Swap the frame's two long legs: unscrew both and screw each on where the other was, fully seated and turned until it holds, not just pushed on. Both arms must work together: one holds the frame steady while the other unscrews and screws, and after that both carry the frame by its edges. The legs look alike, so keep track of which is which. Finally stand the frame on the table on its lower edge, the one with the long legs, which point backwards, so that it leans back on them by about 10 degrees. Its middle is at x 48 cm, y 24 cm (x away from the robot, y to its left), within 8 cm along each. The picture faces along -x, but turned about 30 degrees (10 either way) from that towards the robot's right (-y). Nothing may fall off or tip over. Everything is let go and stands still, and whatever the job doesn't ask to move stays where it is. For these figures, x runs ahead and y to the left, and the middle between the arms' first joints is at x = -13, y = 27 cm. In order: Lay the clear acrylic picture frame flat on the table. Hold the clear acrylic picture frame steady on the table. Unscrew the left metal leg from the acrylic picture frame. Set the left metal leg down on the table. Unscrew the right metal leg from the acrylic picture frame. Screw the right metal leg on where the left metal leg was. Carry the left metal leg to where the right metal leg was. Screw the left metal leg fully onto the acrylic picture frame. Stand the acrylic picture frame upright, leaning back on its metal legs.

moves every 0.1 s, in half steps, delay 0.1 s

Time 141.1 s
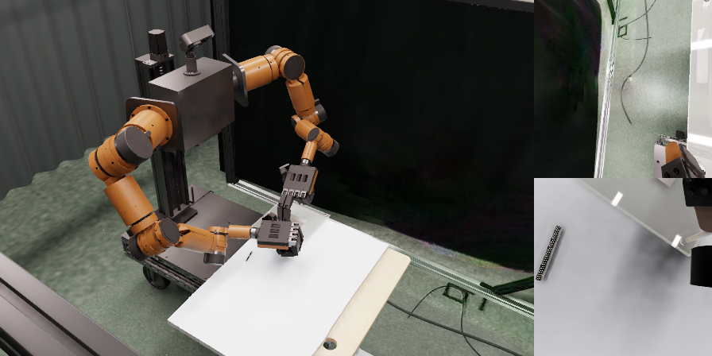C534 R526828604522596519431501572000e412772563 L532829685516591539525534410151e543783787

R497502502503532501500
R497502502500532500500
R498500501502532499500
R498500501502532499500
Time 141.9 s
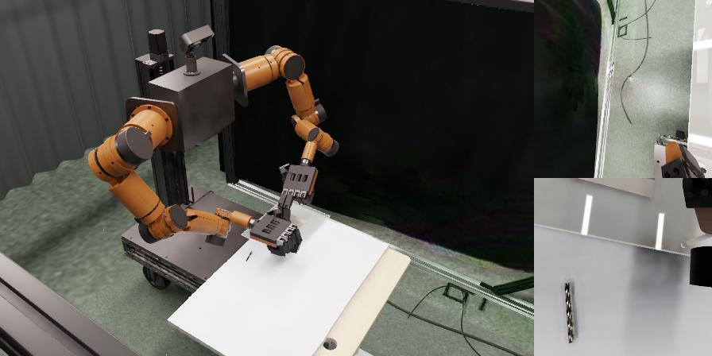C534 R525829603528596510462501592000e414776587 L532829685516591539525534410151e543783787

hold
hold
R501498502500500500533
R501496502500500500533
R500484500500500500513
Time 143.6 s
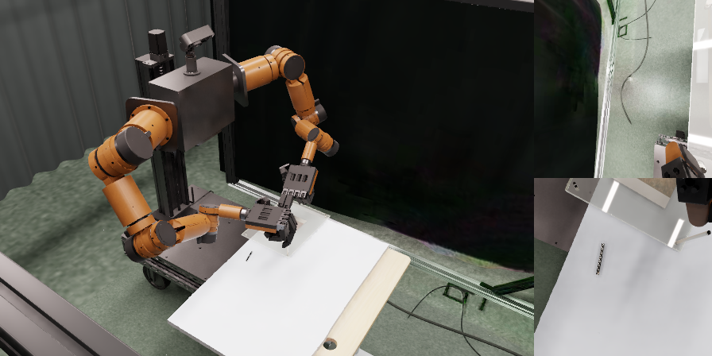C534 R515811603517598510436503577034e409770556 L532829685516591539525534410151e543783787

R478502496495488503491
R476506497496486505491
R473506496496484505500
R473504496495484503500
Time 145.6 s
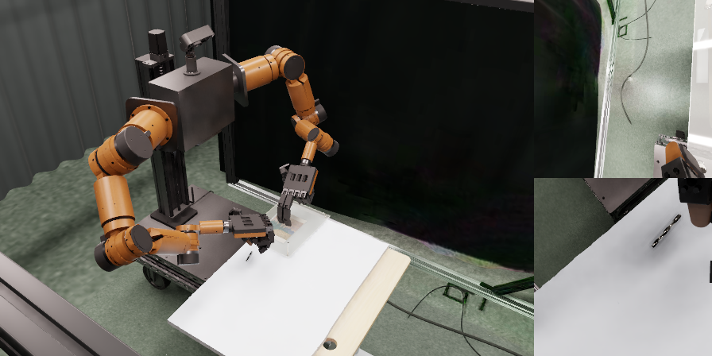C534 R491822603501600502407500537025e396753531 L532829685516591539525534410151e543783787

R486514500497494502500
R493506500
R497508499
R497512499
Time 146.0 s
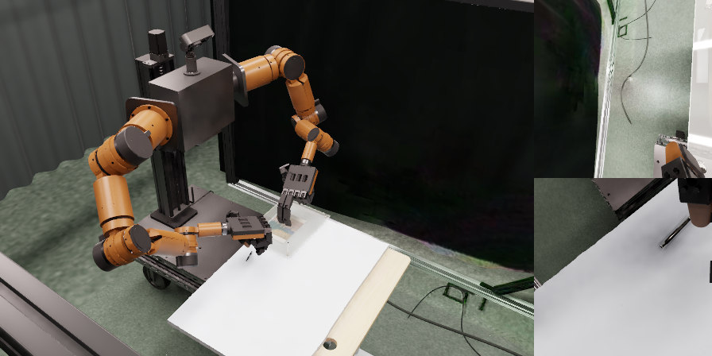C534 R489824603500600500406500535025e396753530 L532829685516591539525534410151e543783787

R496514501
R496512501
R496510501
R496510501
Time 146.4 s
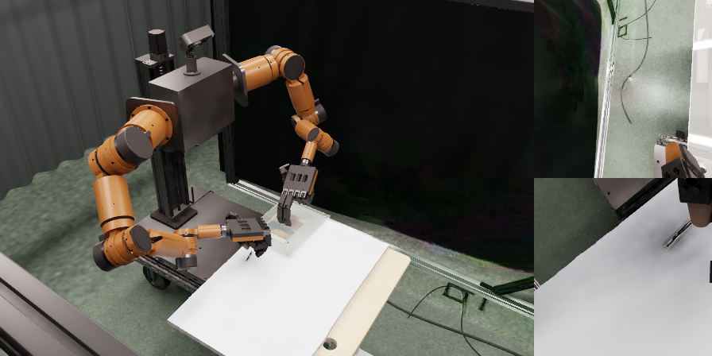C534 R488827603500600500406500535025e396753531 L532829685516591539525534410151e543783787

R496510501
R497508499
R498508501
R498506501
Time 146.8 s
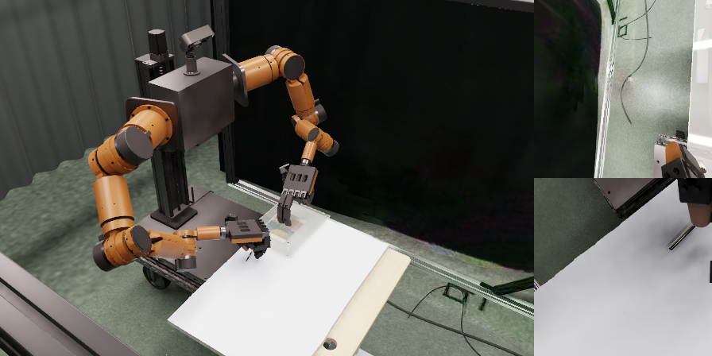C534 R487828603500600500406500535025e396754531 L532829685516591539525534410151e543783787

R497506499
R497506499
R498504501
R498504501
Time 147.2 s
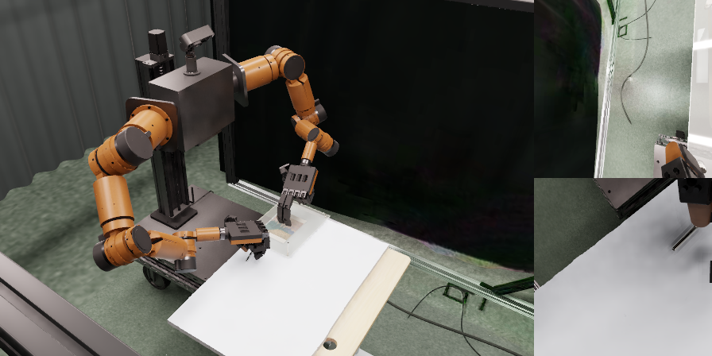C534 R487830603500600500406500535025e396755532 L532829685516591539525534410151e543783787

R500504500
R500504500
R498504501
R497506499
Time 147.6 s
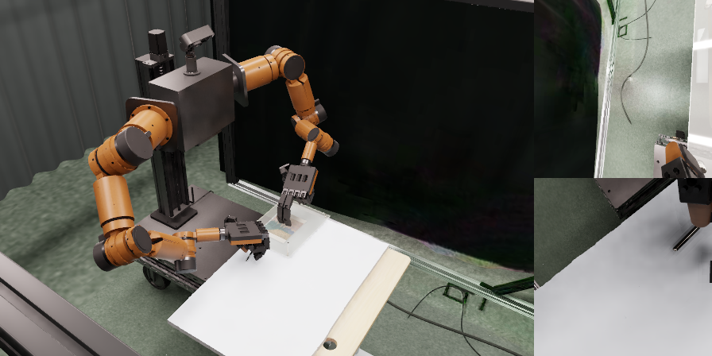C534 R486830603500600500406500535025e396755532 L532829685516591539525534410151e543783787

R497506499
R498504501
R498504501
R500504500
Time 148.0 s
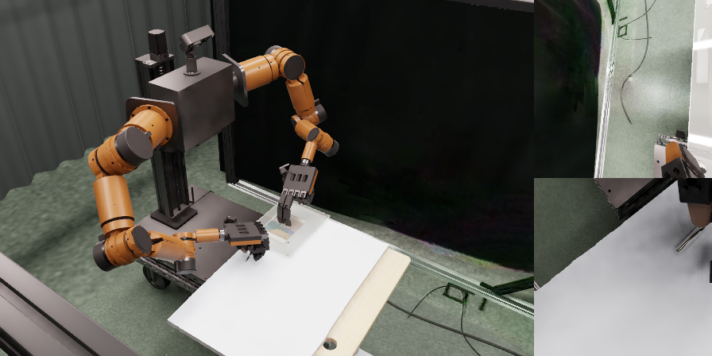C534 R486832603500600500406500535025e396755532 L532829685516591539525534410151e543783787

hold
hold
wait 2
R499502498
R499504498
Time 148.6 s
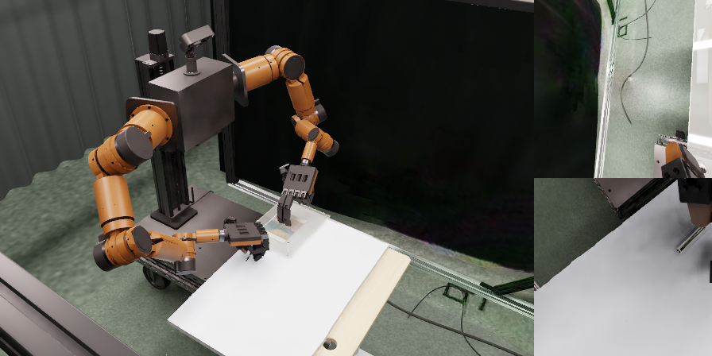C534 R486832603500600500406500535025e396755533 L532829685516591539525534410151e543783787

R499504498
R498504497
R498504497
R499504498
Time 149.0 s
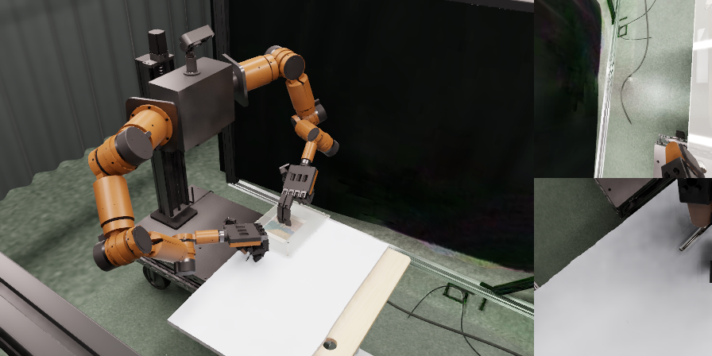C534 R486833603500600500406500535025e396756533 L532829685516591539525534410151e543783787

R499504498
R499504498
R499504498
R500504500
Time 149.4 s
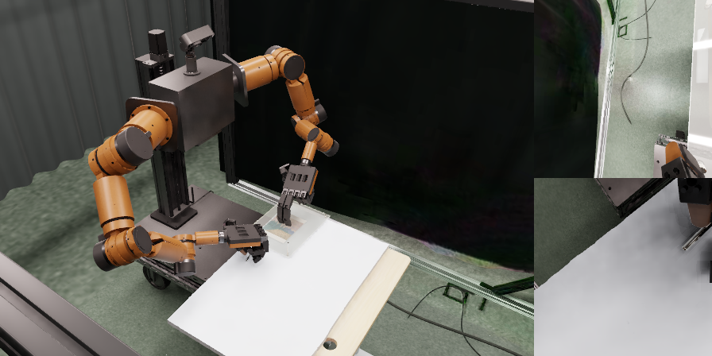C534 R485833602500600500406500535025e396756533 L532829685516591539525534410151e543783787

R500506500
R500506500
R500504500
R500504500
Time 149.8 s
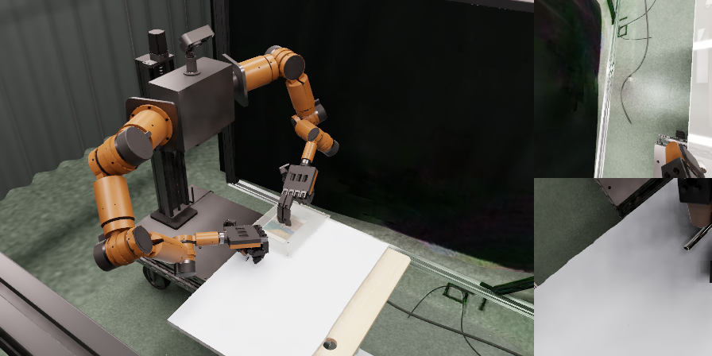C534 R485834602500600500406500535025e396756533 L532829685516591539525534410151e543783787

R500504500
R500504500
R500500500
R500500500
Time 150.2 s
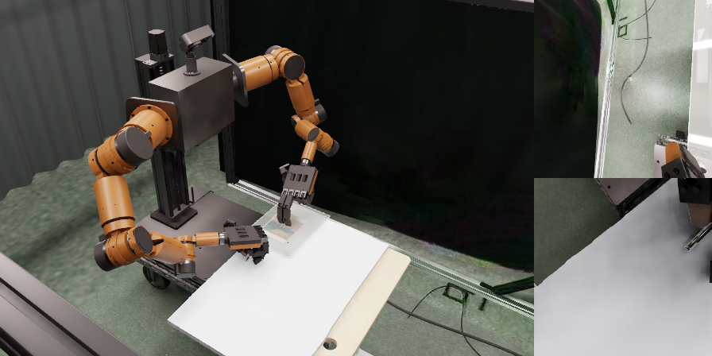C534 R486835602500600500406500535024e396756533 L532829685516591539525534410151e543783787

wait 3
R500502500
R500504500
hold
R500504500500500500492
R500506500500500500492
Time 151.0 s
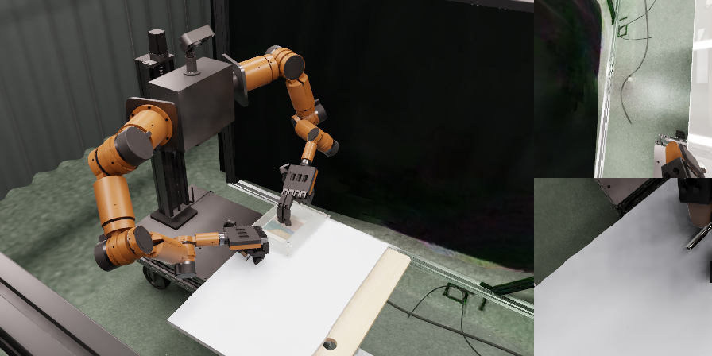C534 R486836602500600500406500535020e396756534 L532829685516591539525534410151e543783787

hold
R500502500500500500495
R500502500500500500495
R500502500
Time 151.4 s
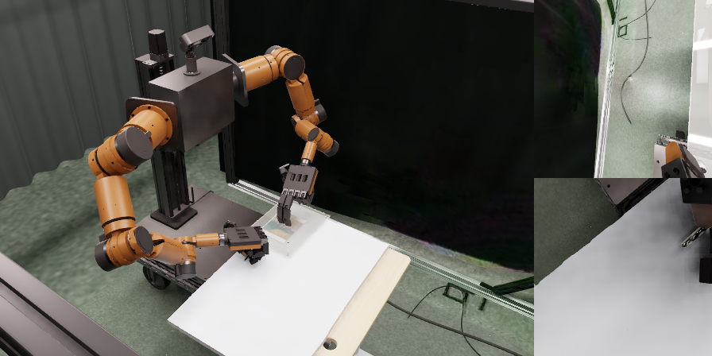C534 R486836602500600500406500535011e396757534 L532829685516591539525534410151e543783787

hold
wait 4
R500504500
R500506500
R499504498
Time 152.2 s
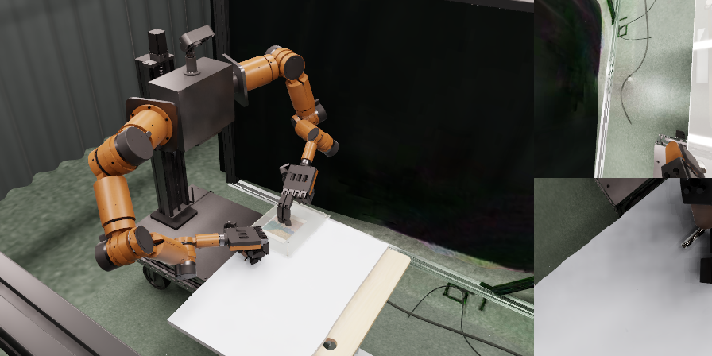C534 R486837602500600500406500535011e397757534 L532829685516591539525534410151e543783787

R500500500
hold
R494492499
R490484500
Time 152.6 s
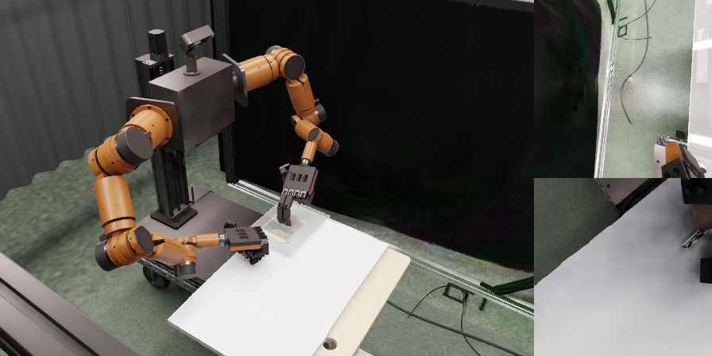C534 R485836602500600500406500535011e396757534 L532829685516591539525534410151e543783787

R494480499
R499488498
hold
hold
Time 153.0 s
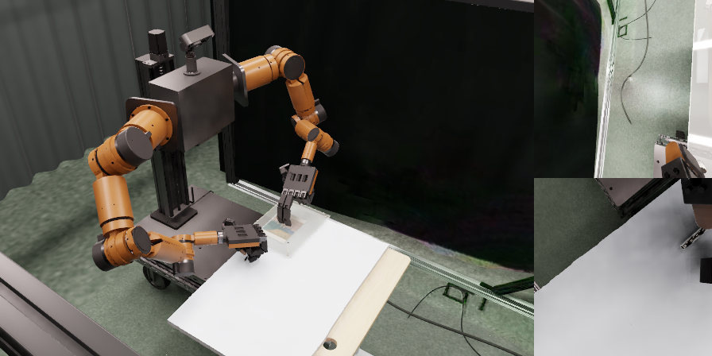C534 R484834602500600500406500535011e395756533 L532829685516591539525534410151e543783787

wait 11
R500500500500500500490
R500500500500500500490
hold
hold
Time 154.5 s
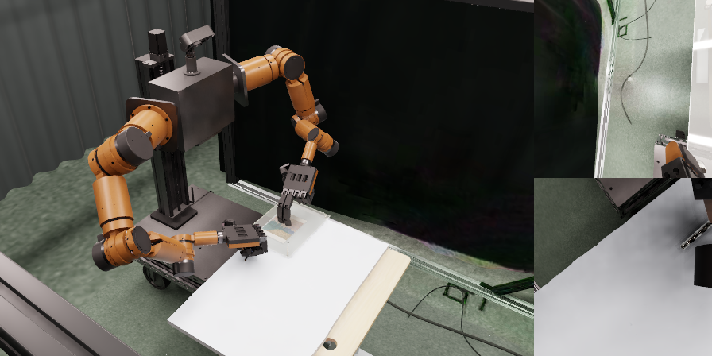C534 R484834602500600500406500535000e395756533 L532829685516591539525534410151e543783787

hold
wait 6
R500490500
R500480500
R498482497494502485514
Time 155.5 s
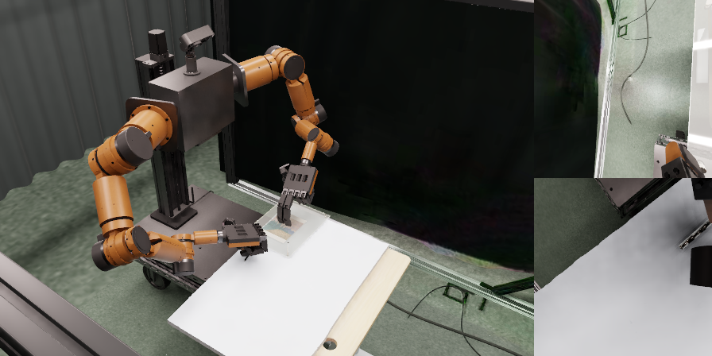C534 R484832602500600500406500535000e395756533 L532829685516591539525534410151e543783787

R497488492489504469512
R492498496492504477515
R493504497494502487506
R496504498495502489500
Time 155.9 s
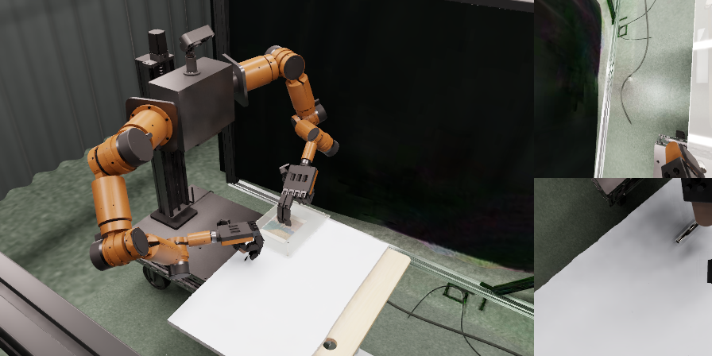C534 R484830601517598493409518537020e392759535 L532829685516591539525534410151e543783787

R496502498497502488500
R496502498494502487500
R496504498494502487500
R497504499497502488500
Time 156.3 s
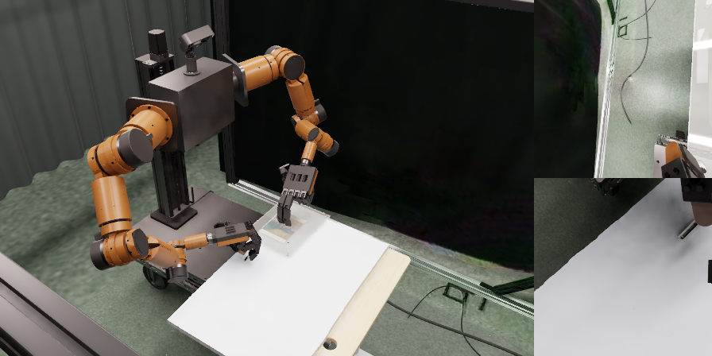C534 R483830600526596489412529537021e392763538 L532829685516591539525534410151e543783787

R497504499494502487500
R496502498494500487500
R496502498497500488500
R499502498498502494500
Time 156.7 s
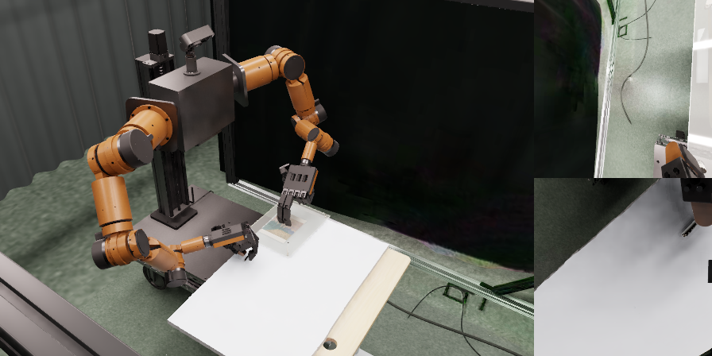C534 R483830599536592485416539537021e392766542 L532829685516591539525534410151e543783787

hold
hold
hold
R500502500
R500504500
